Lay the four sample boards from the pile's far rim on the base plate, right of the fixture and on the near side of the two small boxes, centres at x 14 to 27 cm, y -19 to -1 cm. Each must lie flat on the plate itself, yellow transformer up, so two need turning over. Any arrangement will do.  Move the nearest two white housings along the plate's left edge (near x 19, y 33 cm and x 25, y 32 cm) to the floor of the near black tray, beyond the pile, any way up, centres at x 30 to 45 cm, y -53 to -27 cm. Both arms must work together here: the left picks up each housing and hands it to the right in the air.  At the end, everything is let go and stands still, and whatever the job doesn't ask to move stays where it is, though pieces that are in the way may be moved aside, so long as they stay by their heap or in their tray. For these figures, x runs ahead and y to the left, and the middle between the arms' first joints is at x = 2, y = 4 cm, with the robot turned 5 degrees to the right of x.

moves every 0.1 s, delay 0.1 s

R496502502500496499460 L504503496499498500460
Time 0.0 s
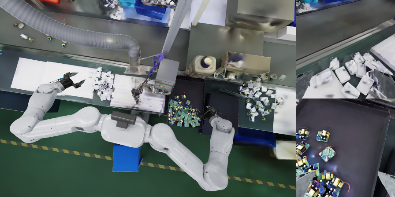C584 R610743257488584553598500522082e574647175 L366741322556557560574500432083e354652228

R492504504499492499460 L508505492498497501460
R482510511498483498473 L519512480495493502460
R476514516497476496492 L526517473493489503478
R466519521496468496500 L538522461490487503490
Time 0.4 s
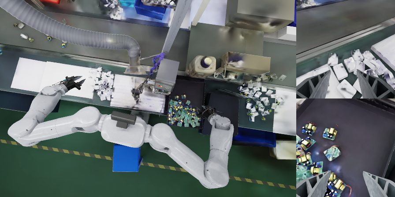C584 R604746260481586547590497544041e577649180 L372745316546563563581499441028e356649223

R460523524496463495500 L545525456489484504500
R457524527496461495500 L550527452489483503500
R456524527495460495500 L551527452488484503500
R456524529496460495500 L549531454488484503500
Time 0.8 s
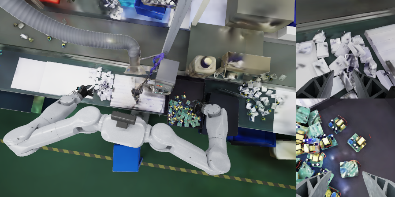C584 R591755268469591528558495581041e584656189 L386755301527573562592499461026e359644218

R455523529496460496500 L548534457489484502500
R460520525496466497500 L543535464490488501500
R465516524498471498500 L537533473492491500500
R476511517499480498500 L525524483495495500500
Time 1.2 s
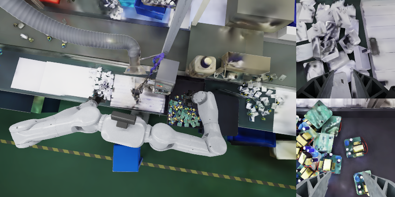C584 R575765277468595501503500600041e589669205 L402770285507583555599501486026e354652228

R484506512500489499500 L519516489497498499500
R493502506500495500500 L509507496
R498500503 L504503498
hold
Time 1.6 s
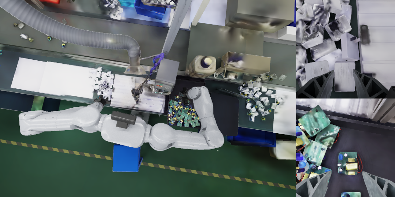C584 R571766280469595498493500600041e589674211 L407774282507585553599500487026e352659237

hold
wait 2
R499504501 L500506503
R498509500 L502511505500501500500
R496514499 L502513505
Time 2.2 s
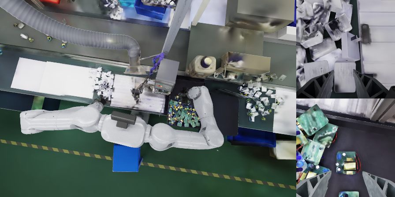C584 R571767281469595499493499600041e589674212 L407776283507585553599500487026e352661240

R495516498 L502513504
R495515498 L501508502
R496513497 L501503501
R497508497499500500474 L500501500500500500474
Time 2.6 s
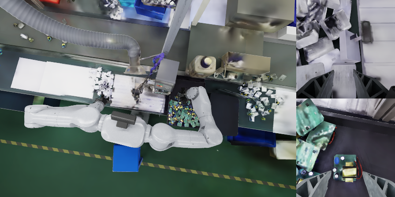C584 R569772281469595499493499600041e589676213 L407779284507585553599500487026e352664245

R499504498499501500474 L500500500500500500474
R500502499500501500485 L500500500500500500487
R500501499500500500485 L500500500500500500487
R500501499500500500485 L500500500500500500487
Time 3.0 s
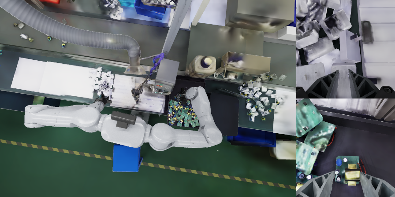C584 R569773281469595498493499600031e589676213 L407780285507585553599500487014e352663243

R500501499
R500501499
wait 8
R500495499 L500494498
R500489499 L499488495
R499475499 L500473499506504499490
R499464501 L499463504511508498490
R493469495501505501490 L495458506510517497490
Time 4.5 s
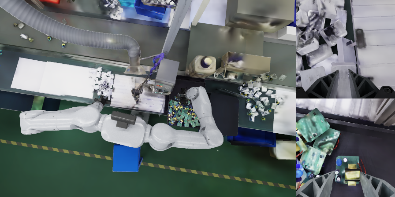C584 R568767279469595497493501600031e589674211 L408772284512581558598499480014e353657235

R486478487501510503490 L493454509510526496490
R475489473501515505490 L486456512509528498490
R466497463501520506490 L485460511507529500490
R458502456499522507490 L488463512506528500490
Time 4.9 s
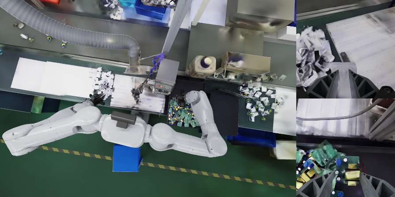C584 R559760274463593507512498599031e588666201 L409754287542571556583496444014e360640219

R454503456499523507490 L489467512506525500490
R449507470500517506490 L492477510505517500490
R447509485499511504490 L494486507503510500490
R441511502498506501490 L498493503501505500490
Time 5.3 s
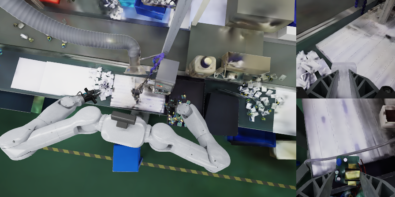C584 R540762262460589519541499591031e585658192 L406743290559567545561499421014e363635217

R436512512498503499490 L498498502
R433512520498500497490
R434512523496498494490
R441510522497497495490
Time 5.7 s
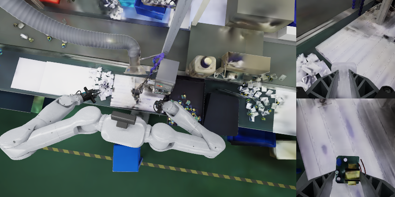C584 R519769267468593517548500588031e588672206 L406741291560567544559500419014e363635217

R448509521498496497490
R467514512
R479517506
R493516501
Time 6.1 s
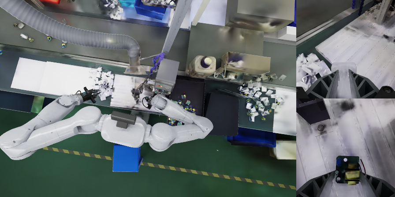C584 R503774273473595514545500589031e585690225 L406741291560567544559500419014e363635217

R497512499e499500510
R499506500e500496508
R500500502
R500500502
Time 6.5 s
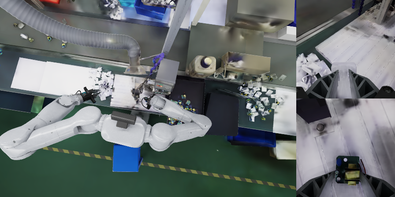C584 R501778273472595513545501589031e584691227 L406741291560567544559500419014e363635217

R500500502
R500500502
R500500502
R500500502
R500500502
R500500502
R500500502
R500500502
R500500502
R500500502
R500500502501500500514 L502494500500502499490
R500500502501500500511 L504488501500503498490
R502494501501500501507 L508476503502506497490
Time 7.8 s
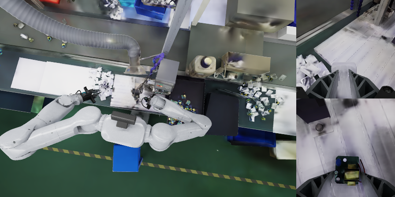C584 R502778273472595514545500589037e584691227 L406740291562566542557499418014e363634216

R503488500 L513465503502510496490
R513479496502501504500 L518451504503514495490
R521472493503501506500e514461469 L521443505503516494490
R542478486504501505500e513450449 L522439507504517493490
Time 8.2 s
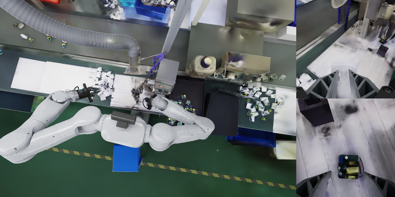C584 R503772271467593515544501590041e586685221 L413723291573560532543496410014e366632214

R554483482505501505500 L522439507504518493490
R565486477502503504500 L522439507504518494490
R568486477502503503500 L524439506504518493490
R567485483501503501500 L531444504504517492490
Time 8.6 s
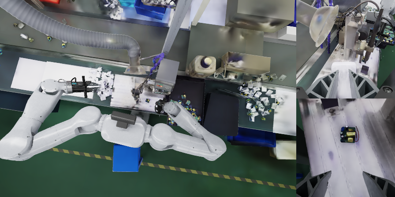C584 R522765263457588520543501590041e587666199 L423697293585550513518496402014e365633214

R563482488500503499500 L538448502505517492490
R547467497502502500513 L549457497505517491490
R534454501503503502513 L556465494504515491490
R521442506505502504507 L562479488503513491490
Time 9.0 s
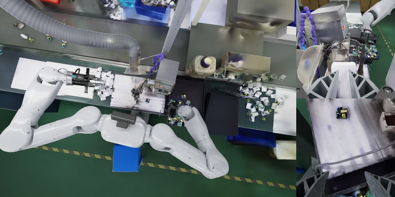C584 R543752259453586521545502590053e579654181 L443676293593537494493501400014e358640226

R514436507505502505500 L565488486504512491490
R510433508505502505500 L566495483503511492490
R509433509505502504500 L566498482502510492490
R509434509505501504500 L566499480502510492490
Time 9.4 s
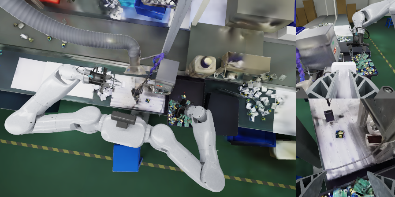C584 R546725261446580526546502589054e573651172 L469673289595527484481508402014e355654246

R508434508505501505500 L567498480502510492490
R503434510506501505500 L566496480502510491490
R498434511507500505500 L566494479502510490490
R486438513509498504500e501496502 L557494482502509491490
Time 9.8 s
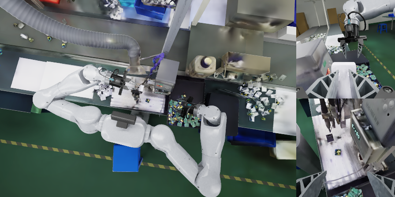C584 R547697264439572532547501588054e571652169 L496673283595518475472515405014e363677273

R476442515510496504500e504495505 L548495484501507493490
R463454514509494503500 L533498490501504496490
R453461516511492502500 L520499492501504497490
R453471514510492501500 L509500497
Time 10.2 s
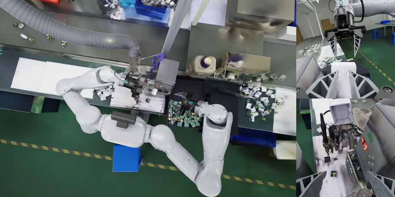C584 R535678270433565537543492590054e572652171 L509672279594512469467518408014e376689287

R458480512509492500500 L503500498
R471488507506494500500
R481492503504496500500
R491496502
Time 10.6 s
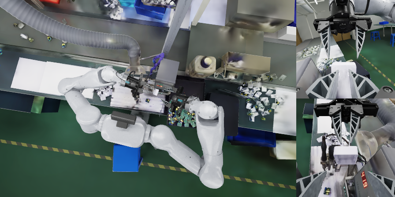C584 R521671275430560538535483592054e578655177 L511672279594511468466519408014e378690288

R496499500
hold
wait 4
R496504501
R491508503
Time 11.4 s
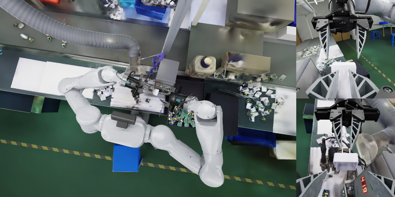C584 R519671276430560539534481592054e579656179 L511672279594511467466519408014e378690288

R486514505
R482517506
R484515505
R487512504
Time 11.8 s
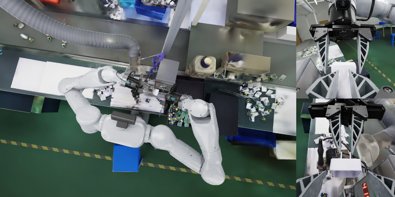C584 R513676278430559539534480592054e580656181 L511672279594511467466519408014e378690288

R493507502499500500469
R497504499499500500469
R500501500500500500482
R500501500500500500486
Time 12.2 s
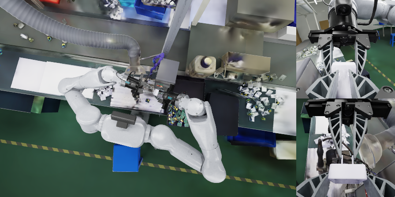C584 R512677279430560539535481592037e581656182 L511672279594511467466519408014e378690288

R500501500500500500487
R500501500500500500487
L500500500500500500519
L500500500500500500519
R506500498499501500490 L494499502500500500514
R513498498498502500490 L488498504
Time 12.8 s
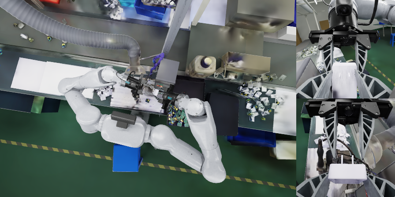C584 R512678278430560539535481592037e580656181 L510672279594511467465519408032e376688287

R529495497496505499490 L473497510500499501500
R541493495494508498490 L461497514499498502500
R556491493492511497490 L452500517499495505529
R564489491491512497490 L447502516499493508529
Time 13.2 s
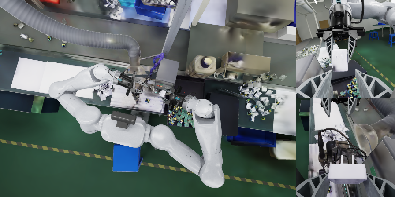C584 R525676276434564539541487591037e578654178 L498670282594512467466517408038e367681278

R569492493492511496490 L440503516499491511516
R569497494492508494490 L435504516498489512500
R564513498494500488490 L433505517498488513500
R560526503496492484490e509483521 L432506518498488514500
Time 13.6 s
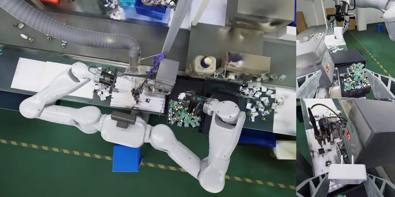C584 R556676272448577537549492587037e576650178 L470671287594526478475509404061e354657250

R547538508497483482490e512485527 L432509519498488515500
R539548510497479480490 L433512517498489515500
R529551511498476481490 L438524515499490516500
R524550513500475481490 L442534514499490518500
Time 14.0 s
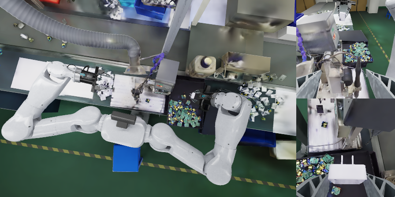C584 R575694276465591522517483597037e581648187 L444677293588546490487503401061e356642231

R522550513500475481490e510505523 L452546510499493519500
R522550513500475481490e508504521 L460554507500495519500
R524553510499475480490 L470559503499496518500
R522553512499475481490 L476562501499497517500
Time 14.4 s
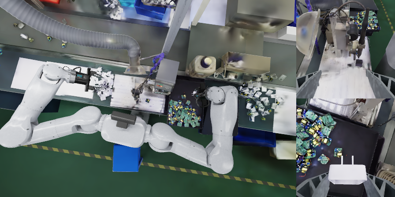C584 R587715281490599514475484595037e585652196 L426699297572569498496501400061e359637227

R520551513500475481490 L480564499499499517500
R519552513500475482490e505517512 L481564498499499517500
R518554512502474483490 L482564497498499517500
R518557510503473485490 L482565497498499517500
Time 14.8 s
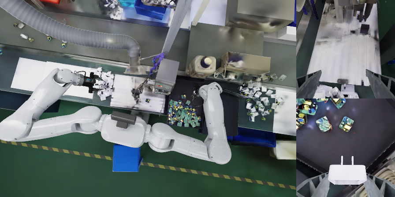C584 R597732287512598517442493581037e588658200 L418722298554584500498502400061e358637233

R514558508505474488490 L487566496499501518500
R511557510508475491490 L492566493499502519500
R507554504505483495490 L500566491499504519500
R504551499501491498490 L504566490499506520500
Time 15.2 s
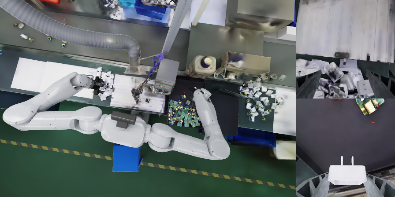C584 R604757293521592535414500551037e588663202 L410753298523597501496502400061e355648247

R501539500501496500490 L508555491499506516500
R498529499 L510546491499504512500
R499519500 L506531495499502508500
R499515500 L506520494498501504500
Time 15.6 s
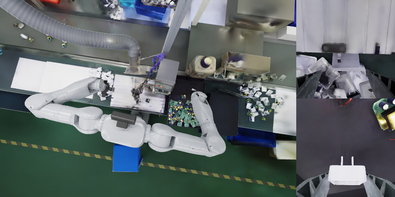C584 R604770293520591536412500548037e588670203 L413772296503600500489501401061e355667259

R500507500 L500510498
R500503500 L500504497
L498501499
L498501499
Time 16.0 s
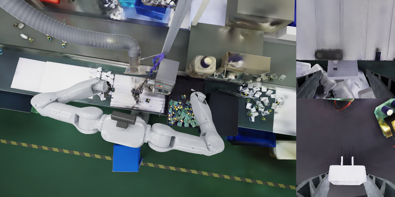C584 R604772293519591536412500548037e588672204 L413774295501600500489500401061e355672260

L498501499
L498501499
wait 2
R501499500500501500514
R500499500500500500514
R499493498500500500510
R498488496
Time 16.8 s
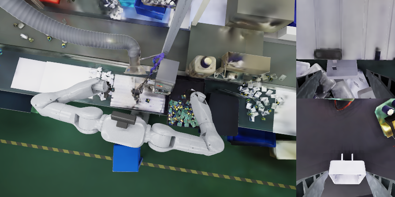C584 R603771293519591536412499548049e588672204 L413774295500600500489500401061e355672260

R496480491498503501500
R493474488497506503500
R489477488493516510492
R487482489489525516492
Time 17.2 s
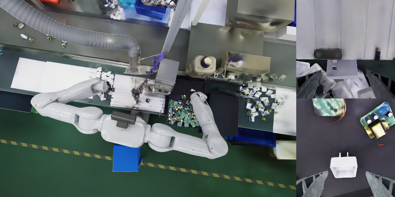C584 R600763287515595527420496560047e589667203 L413774295500600500489500401061e355672260

R484489495488529519495
R483495497488532521500
R482500500489531521500
R484502500489529520500
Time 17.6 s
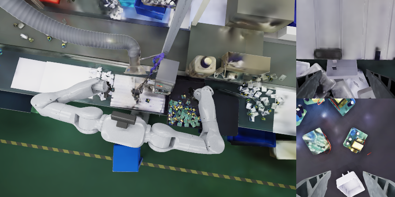C584 R594761283496600507452493588042e588674206 L413774295500600500489500401061e355672260

R486507501491525518500
R489511502492522516500
R493511502494515511500
R496510503497509506500e500502510
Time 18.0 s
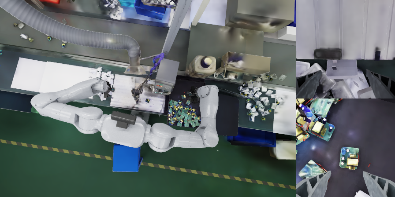C584 R589764282473596498487498599042e587684211 L413774295500600500489500401061e355672260

R497506501499504503500e501496505
R502499500
R501498501
hold
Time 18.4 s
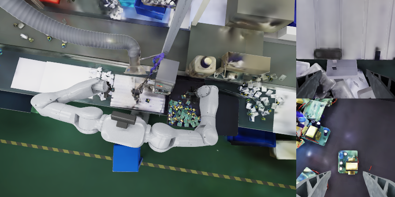C584 R588766283469595498492500600042e587685213 L413774295500600500489500401061e356673261

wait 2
R499503501 L500507501
R497508501500501500500 L501514502500498500500
R495513500 L503519502
R494517498 L503521501500499500500
R494515497 L502518500
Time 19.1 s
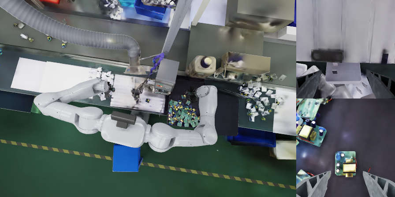C584 R587769283470595499493499600042e587685213 L412780296500600500491500400061e356676261

R495513497e500499503 L502515499
R497508498499500500473e501496503 L502508500500500499478
R500501500499500500473 L502503500500500499478
R501499501500501500486 L502501501501500500486
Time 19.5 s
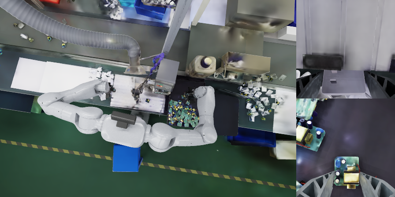C584 R585773283469595498493500600029e587686214 L412785296500600499492499400053e357679262

R500501499500500500487 L502500501501500500487
R500501499500500500487 L502500501500501499487
R500501498499500500487 L502501501
L502500501
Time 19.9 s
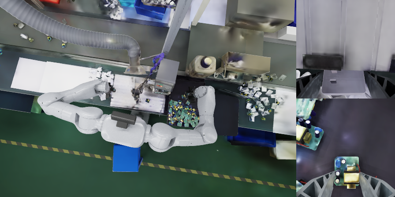C584 R585773283469595498494500600029e587686214 L412785296500600499492499400053e357679262

L502500501
L502500501
L502500501
L502500501
L502500501
L502500501
L502500501
L502500501
R500493500 L502495501
R500487500 L502489501
R499474500 L502475501501499499490
